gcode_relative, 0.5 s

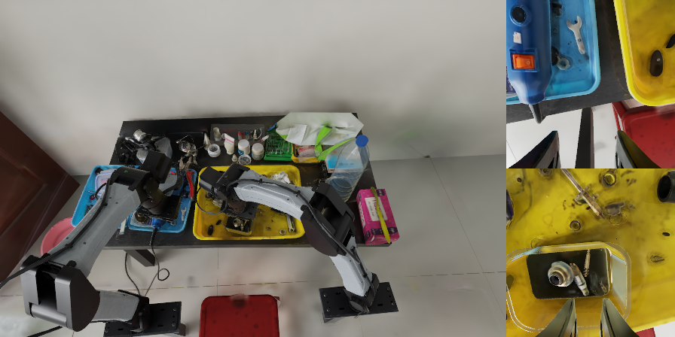R 268 1 91, 14 -9 -99, -35 -94 4, 19. L 259 219 153, 13 -3 -99, -27 -96 0, 38. Camera -113 -20 925, 55 -2 -84, -8 -100 -3

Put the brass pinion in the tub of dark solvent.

T1 G91 G1 X-17.6 Y-25.2 Z21.2 A0.3 B-0.5 C0.1 S18.6
